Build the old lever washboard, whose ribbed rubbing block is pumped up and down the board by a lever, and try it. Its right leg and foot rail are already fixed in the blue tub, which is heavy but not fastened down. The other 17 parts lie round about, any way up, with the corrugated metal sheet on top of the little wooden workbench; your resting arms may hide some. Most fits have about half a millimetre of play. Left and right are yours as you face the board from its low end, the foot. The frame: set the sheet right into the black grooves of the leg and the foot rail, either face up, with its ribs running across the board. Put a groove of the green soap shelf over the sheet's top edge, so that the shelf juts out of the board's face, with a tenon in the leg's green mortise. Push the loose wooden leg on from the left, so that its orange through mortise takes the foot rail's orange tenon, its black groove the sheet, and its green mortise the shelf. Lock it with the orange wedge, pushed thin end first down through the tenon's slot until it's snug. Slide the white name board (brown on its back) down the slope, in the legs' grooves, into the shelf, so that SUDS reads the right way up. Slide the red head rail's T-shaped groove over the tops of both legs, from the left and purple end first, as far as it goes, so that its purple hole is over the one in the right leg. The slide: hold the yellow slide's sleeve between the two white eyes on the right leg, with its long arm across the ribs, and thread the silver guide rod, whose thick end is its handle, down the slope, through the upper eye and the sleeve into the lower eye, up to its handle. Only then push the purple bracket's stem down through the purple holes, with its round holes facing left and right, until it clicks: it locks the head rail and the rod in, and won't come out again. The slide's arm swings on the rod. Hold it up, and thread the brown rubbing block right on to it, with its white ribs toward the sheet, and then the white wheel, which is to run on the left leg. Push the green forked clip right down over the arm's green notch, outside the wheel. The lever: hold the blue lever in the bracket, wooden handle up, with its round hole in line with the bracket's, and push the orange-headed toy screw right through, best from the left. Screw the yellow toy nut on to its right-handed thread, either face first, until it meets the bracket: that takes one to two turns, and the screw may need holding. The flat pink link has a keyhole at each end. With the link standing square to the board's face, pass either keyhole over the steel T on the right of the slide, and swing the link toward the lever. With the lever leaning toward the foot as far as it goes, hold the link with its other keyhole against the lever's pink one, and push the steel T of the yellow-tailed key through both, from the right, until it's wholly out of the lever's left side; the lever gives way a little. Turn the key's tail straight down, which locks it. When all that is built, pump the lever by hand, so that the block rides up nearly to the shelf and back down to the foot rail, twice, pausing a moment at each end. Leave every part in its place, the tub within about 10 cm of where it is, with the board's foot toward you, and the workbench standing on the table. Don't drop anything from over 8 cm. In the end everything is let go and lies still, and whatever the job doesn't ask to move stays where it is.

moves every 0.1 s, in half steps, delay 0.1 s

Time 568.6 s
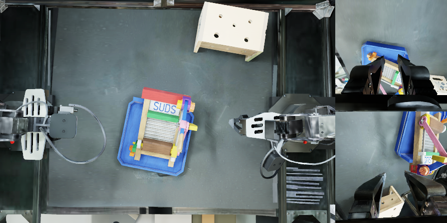C587 R551671252456590501410457494038 L436654250525597500500500600022

R514538501497494485500
R512532502497500487500
R510528498496500489500
R510528498498500490500
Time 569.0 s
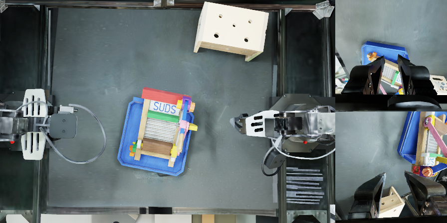C587 R552673253458591500409458492038 L436654250525597500500500600022

R507528498498500490500
R507526498498502490500
R504518498498500493500
R503512500
